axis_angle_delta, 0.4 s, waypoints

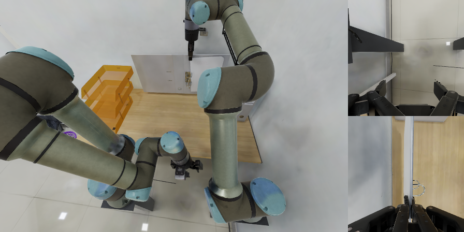R 716 -24 351, 3 0 -100, -100 4 -3, 4. L 116 -39 57, -1 -25 -97, 4 97 -25, 88. Camera -102 -11 771, 63 9 -77, 9 -100 -5

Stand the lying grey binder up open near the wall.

right position: 0.5 0.1 -2.0; rotation: 0.09 -1.00 0.03 0.4; gripper: 0.0
left position: 0.0 0.0 0.0
